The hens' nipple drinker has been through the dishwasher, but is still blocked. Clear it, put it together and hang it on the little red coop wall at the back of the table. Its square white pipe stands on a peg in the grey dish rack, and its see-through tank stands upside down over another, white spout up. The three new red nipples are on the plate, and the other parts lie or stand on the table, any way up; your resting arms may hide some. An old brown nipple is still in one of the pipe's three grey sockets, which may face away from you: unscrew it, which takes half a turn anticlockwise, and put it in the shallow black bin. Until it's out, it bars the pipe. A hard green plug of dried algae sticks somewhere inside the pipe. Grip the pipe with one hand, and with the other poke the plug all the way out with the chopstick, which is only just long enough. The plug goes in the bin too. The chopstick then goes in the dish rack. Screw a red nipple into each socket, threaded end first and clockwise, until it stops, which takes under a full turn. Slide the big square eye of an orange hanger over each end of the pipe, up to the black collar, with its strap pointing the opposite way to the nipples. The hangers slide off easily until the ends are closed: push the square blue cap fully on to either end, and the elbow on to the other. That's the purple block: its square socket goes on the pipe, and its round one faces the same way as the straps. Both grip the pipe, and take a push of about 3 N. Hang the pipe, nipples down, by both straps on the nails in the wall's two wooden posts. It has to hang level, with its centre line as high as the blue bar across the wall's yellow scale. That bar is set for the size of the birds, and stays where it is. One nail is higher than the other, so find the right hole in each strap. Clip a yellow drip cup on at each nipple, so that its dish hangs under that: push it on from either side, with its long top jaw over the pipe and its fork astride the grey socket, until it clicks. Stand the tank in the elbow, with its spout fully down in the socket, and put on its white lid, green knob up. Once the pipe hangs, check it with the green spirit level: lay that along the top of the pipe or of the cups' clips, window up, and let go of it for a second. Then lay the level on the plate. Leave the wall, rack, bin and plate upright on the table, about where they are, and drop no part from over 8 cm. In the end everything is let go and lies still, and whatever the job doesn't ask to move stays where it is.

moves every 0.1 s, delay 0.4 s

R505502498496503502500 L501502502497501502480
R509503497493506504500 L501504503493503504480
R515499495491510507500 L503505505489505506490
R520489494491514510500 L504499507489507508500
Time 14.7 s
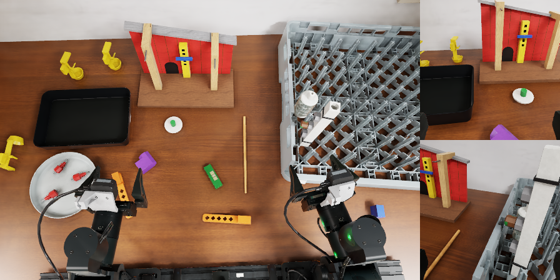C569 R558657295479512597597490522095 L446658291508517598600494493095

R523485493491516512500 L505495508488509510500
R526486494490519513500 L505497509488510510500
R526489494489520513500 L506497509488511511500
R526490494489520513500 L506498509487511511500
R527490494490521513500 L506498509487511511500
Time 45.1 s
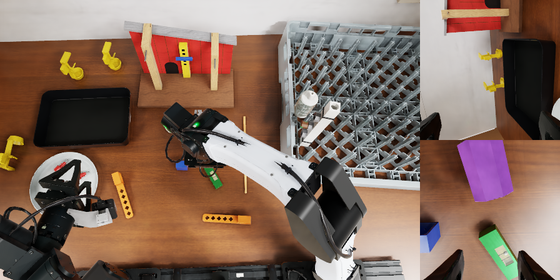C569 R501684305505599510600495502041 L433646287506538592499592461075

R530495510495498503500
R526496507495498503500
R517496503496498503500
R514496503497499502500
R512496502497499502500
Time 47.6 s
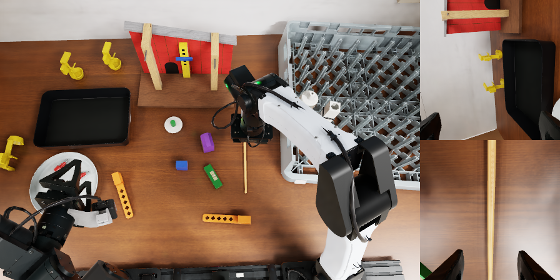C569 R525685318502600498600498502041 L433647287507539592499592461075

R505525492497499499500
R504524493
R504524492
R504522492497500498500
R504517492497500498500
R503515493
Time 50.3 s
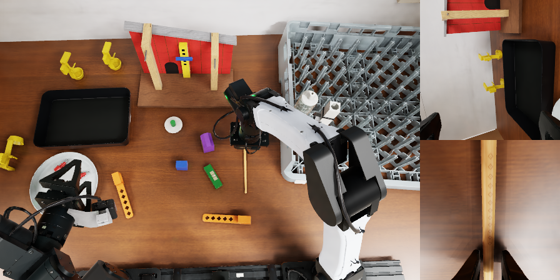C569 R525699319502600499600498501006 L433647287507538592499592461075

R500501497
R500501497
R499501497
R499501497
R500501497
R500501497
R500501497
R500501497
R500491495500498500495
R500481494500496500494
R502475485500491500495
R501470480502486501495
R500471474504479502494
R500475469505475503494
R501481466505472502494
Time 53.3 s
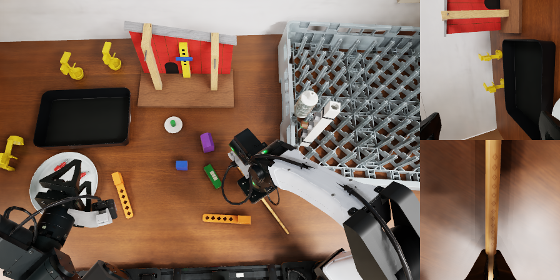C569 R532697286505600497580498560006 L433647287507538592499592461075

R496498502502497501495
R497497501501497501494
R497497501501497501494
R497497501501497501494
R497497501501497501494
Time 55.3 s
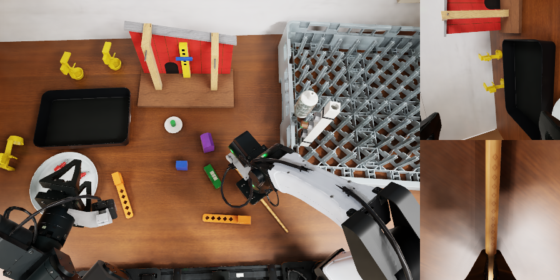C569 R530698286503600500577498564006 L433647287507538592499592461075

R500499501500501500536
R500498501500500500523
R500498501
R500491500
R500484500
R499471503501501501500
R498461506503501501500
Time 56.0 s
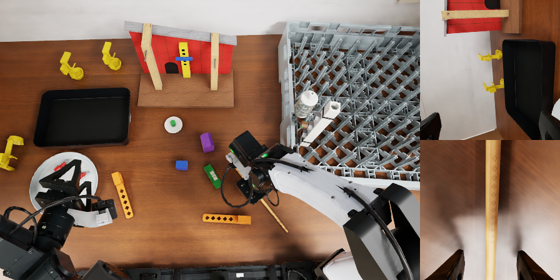C569 R530698287502600500577498564040 L433647287507539592499592461075

R500456508505502502500
R502455509508504502500
R503465508507504502500
R506465510510506502540
R511464512512508501540
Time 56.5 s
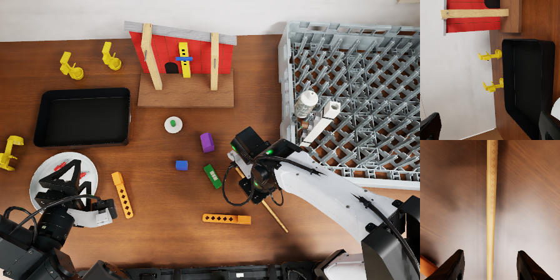C569 R531687286503600500577498564040 L433647287507539592499592461075

R513466513512509500534
R516465517515511501515
R520466518518512501507
R524470518521514502500
R525476519522515502500
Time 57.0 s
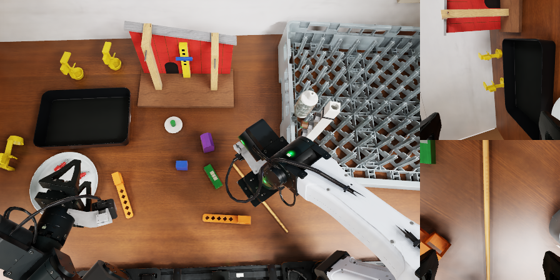C569 R532672287497599512580495560087 L433647287506539592499592461075

R528492516519516501500
R529503513517516499500
R530507512517516499500
R530507512517516500500
R531506513517517500500
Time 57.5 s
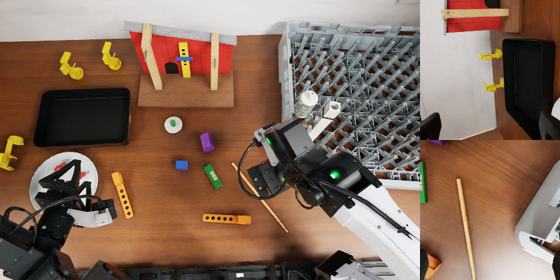C569 R538659294491590542588487546094 L433647287506539592499592461075

R530506512517517500500
R531507511517517500500
R531507511517517501500
R532508511517517501500
R531508510516516501500
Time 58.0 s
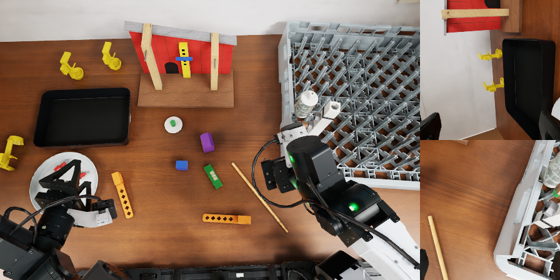C569 R545659300494574567595483527094 L433647287506539592499592461075

R531510509515516500500
R531510509515516501500
R530511508514516500500
R528512506511515500500
R524514503507512499500
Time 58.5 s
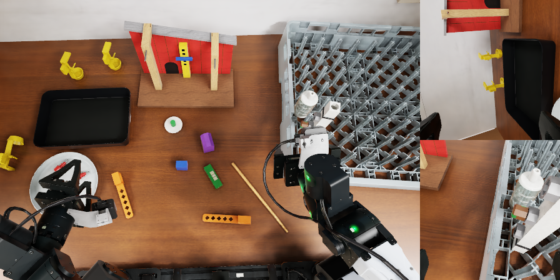C569 R553657307502550587599487506094 L433647287506539592499592461075

R521515503504511498500
R519516502503510498500
R518515502503509498500
R517516501501508498500
R516515502501508498500
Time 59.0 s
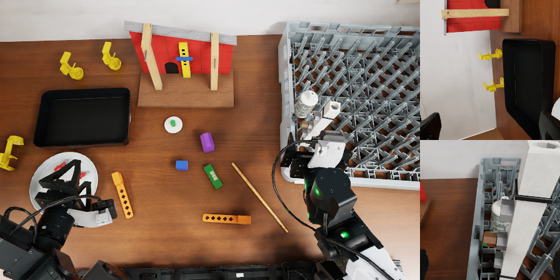C569 R560656310511528595599495490094 L433647287506539592499592461075

R516514502502508498500
R514516501500507498500
R512517499497506497500
R510515498496505497500
R509513497496504497500
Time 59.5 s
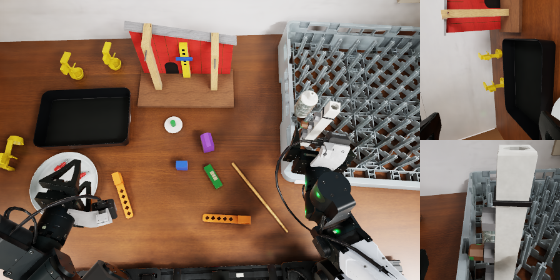C569 R563656313517517597598499483094 L433647287507539592499592461075

R508513497496504497500
R508512498496504497500
R506509498497503498500
R504505499
R502503499
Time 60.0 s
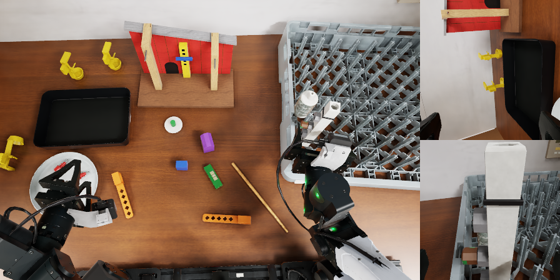C569 R564658313520517596598498480094 L433647287507539592499592461075

hold
hold
hold
hold
R502501508
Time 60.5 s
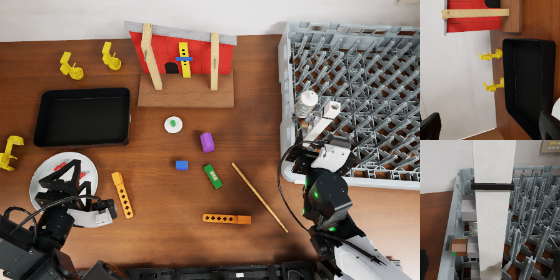C569 R566660312523519595597496478094 L433647287506538592499592462075

R503501515
R501501518
R496495515502497501500
R494488517504496501500
R495488517504497501500
R495489517503497501500
R495489516503497501500
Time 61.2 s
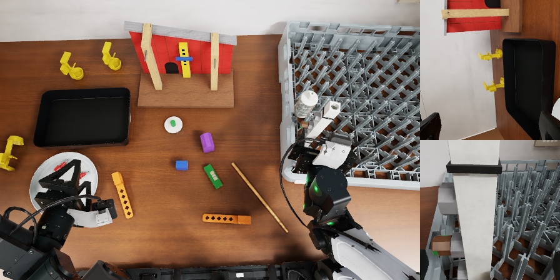C569 R569664315526522594596494474094 L433647287506538592499592462075

R495488517503497501500
R495488517504497501500
R495488515504497501500
R495489512503497501500
R494489509503497501500
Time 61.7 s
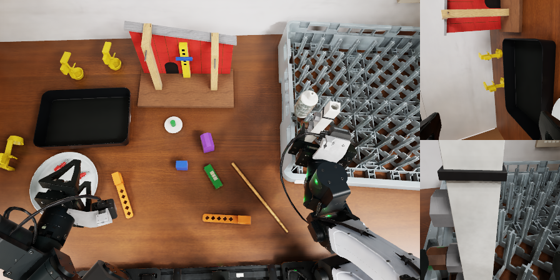C569 R570664319527521594596494474094 L433647287506538592499592462075

R494489508503497501500
R494489508503497501500
R494489508503497501500
R495491507502497501500
R497495504
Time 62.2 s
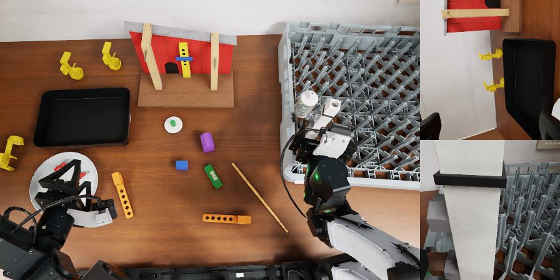C569 R570664320527520594596494474094 L433647287506538592499592462075

R498498502
hold
hold
hold
R500499500500500500460
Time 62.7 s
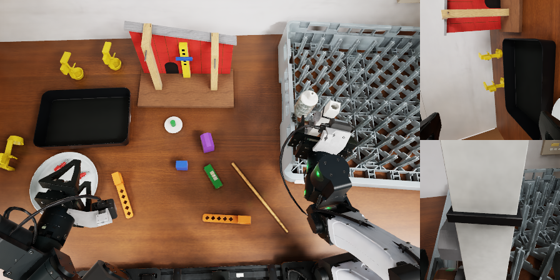C569 R569661322523518595597496477094 L433647287506538592499592462075

R500499500500500500460
R500499500500501500460
R500498500501501500460
R500498500501500500467
R500499499500500500487
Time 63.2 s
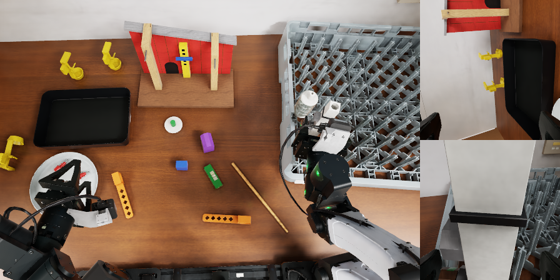C569 R568661322523519595597496477055 L433647287506538592499592462075

R500499499500500500488
R500499499501500500488
R500499499501500500488
hold
hold
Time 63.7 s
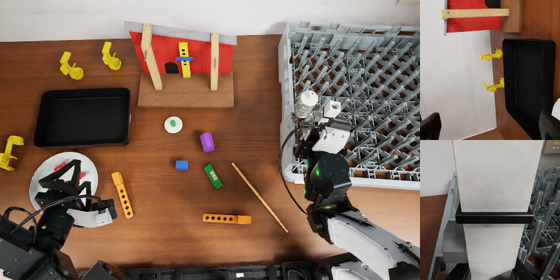C569 R568661323523519595597496477024 L433647287506538592499592462075

hold
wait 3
R500502499
R501502499
R501502499
R500502499
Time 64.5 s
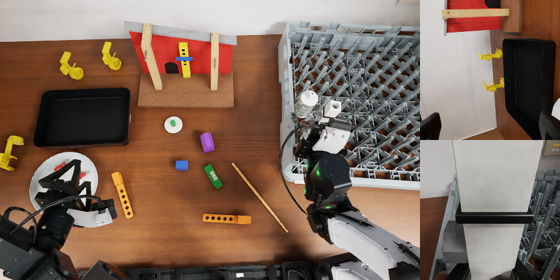C569 R568661323523518596597496477024 L433647287506538592499592462075

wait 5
R500496501 L503501505500501500461
R500492502 L506502509501503500461
R500485503 L508504514502504500481
R500478505 L509511517502504498500
R500469506 L511519518500504495500
R500462506503501501490 L511525518498504494500
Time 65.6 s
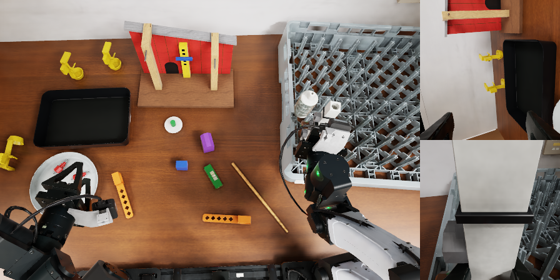C569 R568661322523519596597496478024 L434645288508537593496593464037

R500455506504501501490 L511524518498504494500
R500452505505501501490 L511524518498504495500
R501449505506501501490 L511524518498504495500
R501448504505501501490 L511524517498504496500
R499448504505501501490 L511524516498504496500
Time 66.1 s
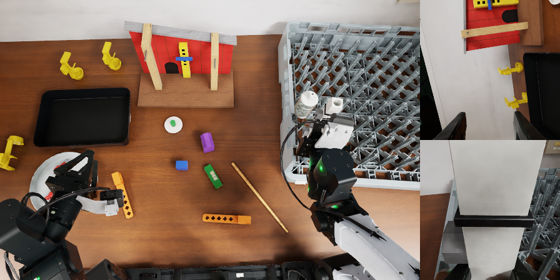C569 R568655322522523595597494478024 L440643296518528594490596474037

R497447504506500501490 L511524516498504497500
R489454505506497502490 L511524515498504497500
R481461505505494502490 L512524515498504497500
R467474506504489503490 L511523513498504497500
R458483507504486503490 L511522512498504498500
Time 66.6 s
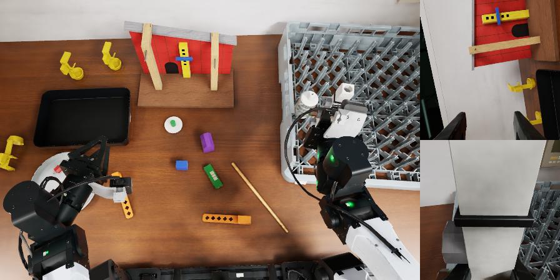C569 R568641323523523595597494478024 L445645304527522594488597481037

R458488508503486503490 L509521508497503498500
R456493509502485504490 L509519507498503498500
R453495510502483504490 L509517508499503498500
R449494510503482505490 L510518508498503498500
R462494507502486504490 L507517504497502498500
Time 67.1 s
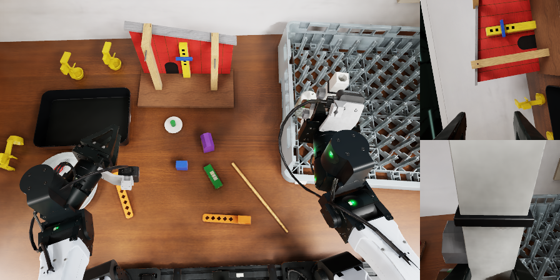C569 R558636324512520597599496488024 L449648311535518592487598485037

R461495507502486504490 L505514503497501498500
R457493508502485505490 L505511503498502499500
R449497508501482505490 L506511505499502499500
R461495506501486504490 L505508503
R460492506502486505490 L504507501
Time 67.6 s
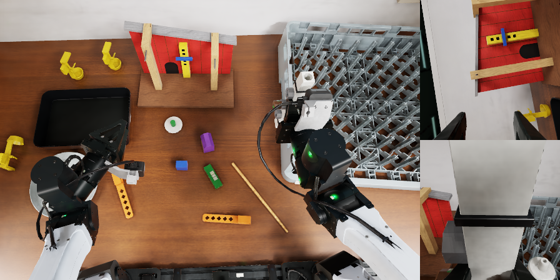C569 R544638327495519598600498505024 L452650315539516591487598488037

R455492507503485505490 L503505500
R447495508502482505490 L502506501
R460495506501486504490 L502506501
R459495505501485505490 L502505500
R455492506502484505490 L501504500
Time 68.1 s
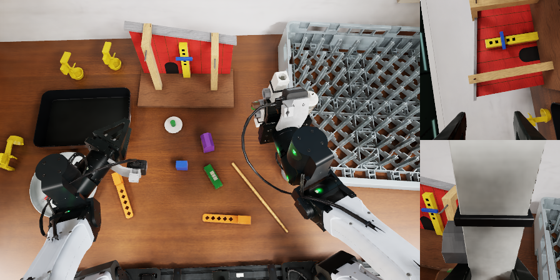C569 R530641329479518596598500522024 L453652316540516590486598489037

R446495507501481505490 L501504500
R458495504501485504490 L501504500
R458495503501485505490 L500505500
R454495504502484505490 L499505500
R446497506501481505490 L500504499
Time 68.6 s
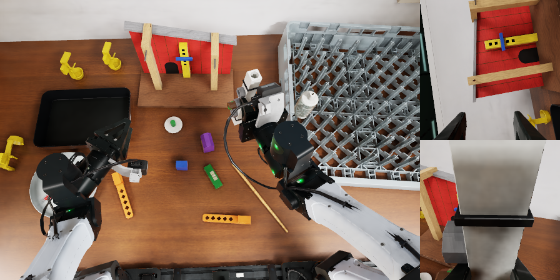C569 R516644331462518591592502538024 L453652316541516590487598489037

R458497503500485504490 L500503499
R458496502501484504490 L500503499
R453494503502483505490 L500503498
R445497504501481505490 L500503498
R458499500500485504490 L500503498
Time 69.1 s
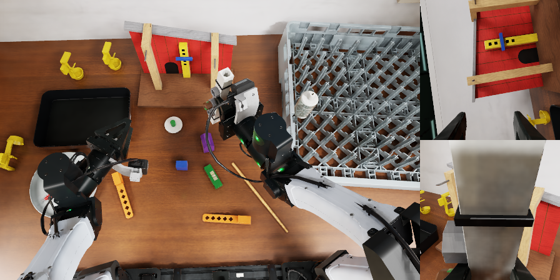C569 R502647333447517583585504553024 L453652317540516590487598488037

R458498500500484504490
R454496501501483504490
R446498503501481505490
R458499499500484504490
R461499498500485504490 L501500501
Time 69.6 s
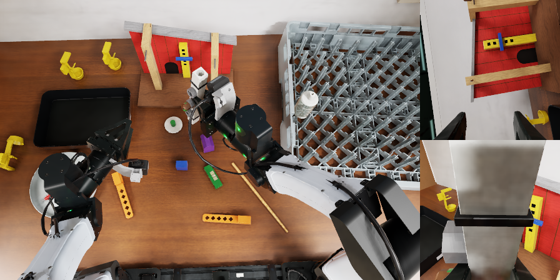C569 R489649335434515574575506566024 L453653316540517590487598488037

R462497499500485504490 L501500502
R460496500500485504490 L501500503
R464498497500486503490 L501501503
R469499497499488503490 L503500506
R472499497499489503490 L504500509
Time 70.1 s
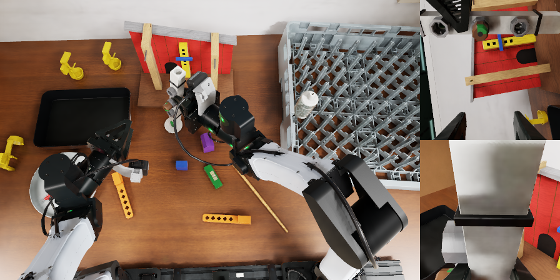C569 R475651337423512562563507577024 L453653316540516590487598488037

R475500497499491502490 L504499510
R478500497499492502490 L503497510
R482498496499493502490 L502494512
R486498497499494502490 L502492513
R488498497499495502490 L502491515
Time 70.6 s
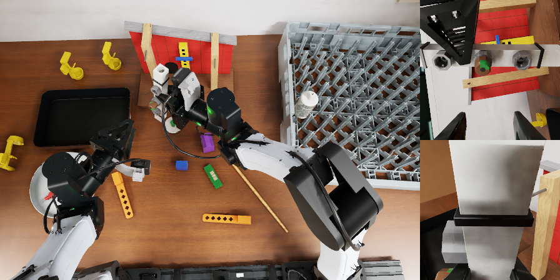C569 R467652338416510553554508584024 L455655317541518589487598486037

R489497498499496502490 L502490515503500500500
R489497498499497502490 L501490512
R489496498499497502490 L500491509
R491498498499497501490 L500490508
R495499498 L500490507
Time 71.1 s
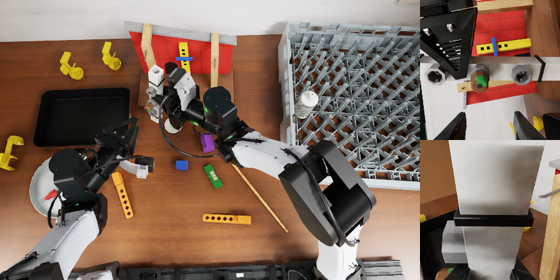C569 R465652337414510551552508585024 L456656320541518589487598486037

R498501499 L500490507
R499502500 L500489507
L500492506
L500496503
hold
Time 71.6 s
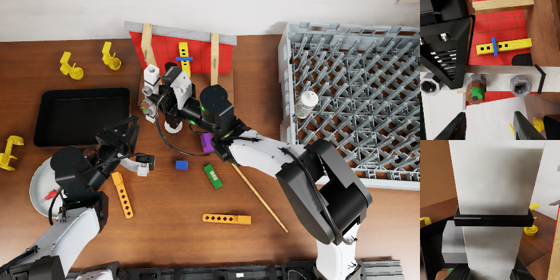C569 R462651337413509548549509587024 L456656321541518589488598486037

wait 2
L503500505
L505501510
L507502513500501500500
L506502512
L505502510
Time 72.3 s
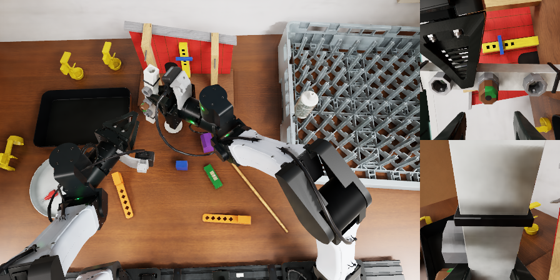C569 R462652337413509548549509587024 L457654322541516590487598488037

L504502508
L503502508
L503501508501500500500
L503501508
L503502506
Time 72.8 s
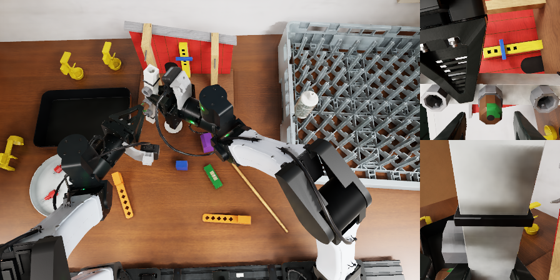C569 R462652337413509548549509587024 L460655327542516589487598488037

L502502503
L501501502
hold
hold
hold
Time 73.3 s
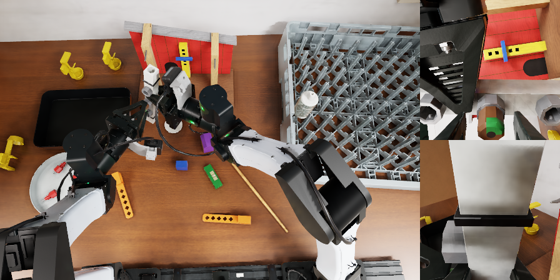C569 R462652337413509548549509587024 L461655330543515589487599489037

L499501500500500500471
L499501500500500500471
L500501500500500500487
L500501499499500500491
L500501499499500500491
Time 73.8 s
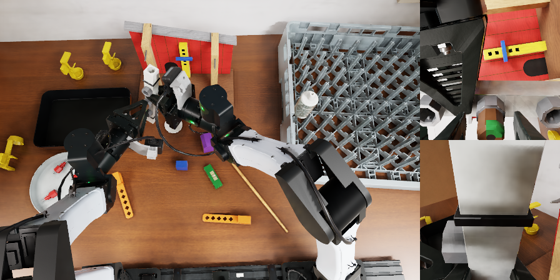C569 R462652337413509548549509587024 L461655330542515589487599489021

L500500499500500500492
L499500499488497480490
L499500499477494459490
L499500499468492443490
L499500498463491434490
L499499498461490430490
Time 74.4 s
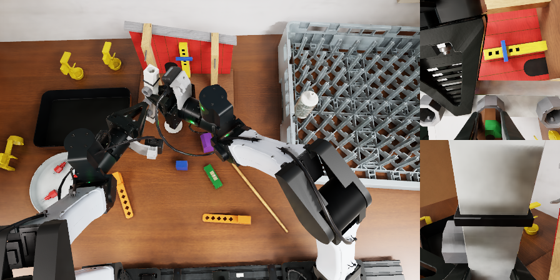C569 R462652337413509548549509587024 L461655330543515589490599488017

L500499497460490428490
L500500497460490427490
L500499497460490426490
R499499498 L501499496459490426490
R499499498 L501500496459490426490
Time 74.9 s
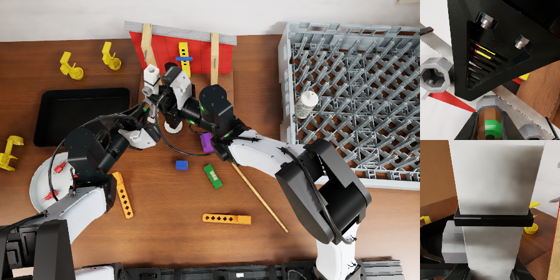C569 R462652337413510549550509586024 L459655331545519587561566455017

R499499498 L500499496460490426490
R499499498 L500499495460490426490
R499499497 L500499495460490426490
R499499497 L501499494460491427490
R498499497 L501499494460491427490
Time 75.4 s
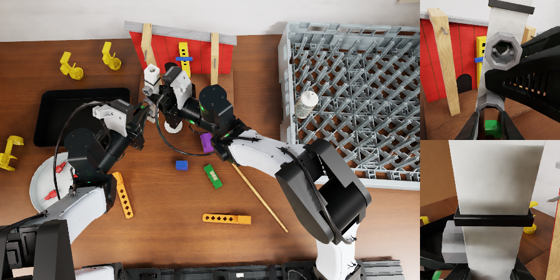C569 R463652338414510550550509586024 L458657332549518585585470457017

R498499497 L501499494460491427490
R498499497 L501499494460491427490
R498499497 L501499493460491427490
R498499496 L499498491471493447490
R498499496 L498498489483496468490
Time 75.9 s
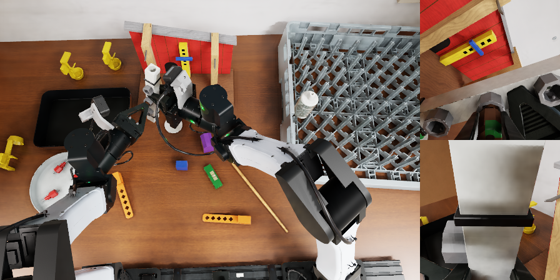C569 R463652338414510550551509586024 L458659331551513585526403499017

R498499497 L497497487492499484490
R499499498 L496497486497500493490
L497497487499501497490
R501499502 L498498489
R503500504 L499498491
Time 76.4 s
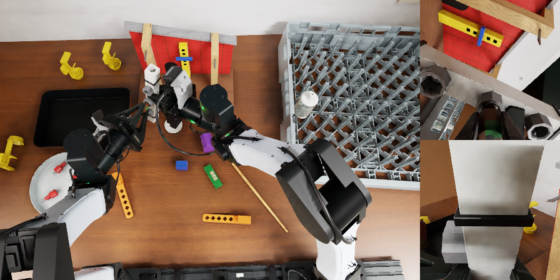C569 R462652337413510548549510587024 L459659329550510586465412531017

R503500504 L500498492
R503500504 L500498492
R503500504 L500498492
R504500505500503500490 L501499494
R505500506499503500490 L502499496
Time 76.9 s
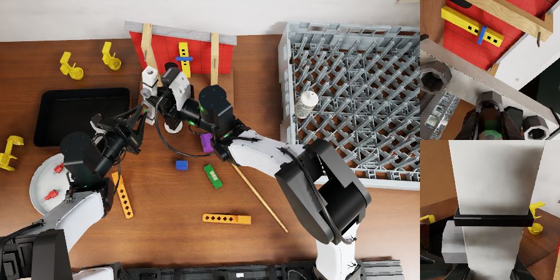C569 R461652336412510546547510588024 L458659328549510586462413532017

R505500506499503500490 L503499497
R505500506 L503499497
R505500506 L503499498
R504500505 L503499498
R503500504 L503499499
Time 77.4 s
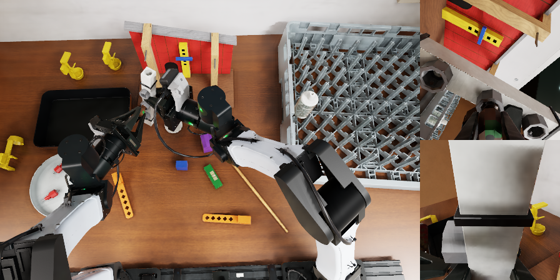C569 R461652335411509545546510588024 L458659327549510587462413532017

R502500503 L503499499
R502500502 L503499499
R501500502 L503500499
hold
R499499497
